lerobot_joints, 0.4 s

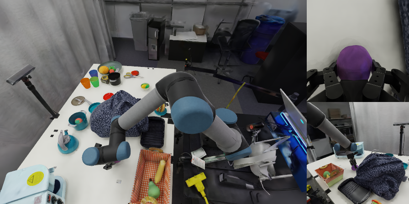R joints -167 -48 93 -124 -111 30, 584 185 29, -10 -39 -91, -24 -88 41, 57. Camera 316 527 910, 8 -68 -73, -99 -12 0
{"j1.pos": -166.7, "j2.pos": -47.9, "j3.pos": 93.4, "j4.pos": -123.6, "j5.pos": -110.9, "j6.pos": 30.4, "grip.pos": 68}

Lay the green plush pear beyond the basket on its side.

{"j1.pos": -165.0, "j2.pos": -52.0, "j3.pos": 91.3, "j4.pos": -115.7, "j5.pos": -108.3, "j6.pos": 36.3, "grip.pos": 91}
